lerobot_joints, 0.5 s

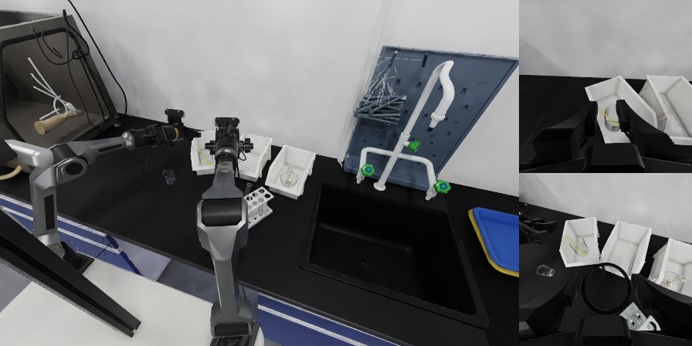R joints 22 108 -99 4 43 -1, 481 -91 230, 64 31 -70, 40 -92 -4, 76. L joints -23 119 -99 55 26 -67, 572 137 205, 88 3 -46, 4 -100 2, 26. Camera -136 -410 746, 70 23 -68, 32 -95 0
{"right_j1.pos": 22.0, "right_j2.pos": 107.8, "right_j3.pos": -99.4, "right_j4.pos": 3.9, "right_j5.pos": 42.7, "right_j6.pos": -1.1, "right_grip.pos": 77, "left_j1.pos": -23.3, "left_j2.pos": 118.8, "left_j3.pos": -98.7, "left_j4.pos": 55.1, "left_j5.pos": 26.2, "left_j6.pos": -67.0, "left_grip.pos": 27}

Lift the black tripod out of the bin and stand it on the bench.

{"right_j1.pos": 23.5, "right_j2.pos": 104.4, "right_j3.pos": -82.7, "right_j4.pos": 0.0, "right_j5.pos": 26.5, "right_j6.pos": 2.2, "right_grip.pos": 35, "left_j1.pos": -23.4, "left_j2.pos": 118.8, "left_j3.pos": -98.9, "left_j4.pos": 54.6, "left_j5.pos": 26.4, "left_j6.pos": -66.8, "left_grip.pos": 27}
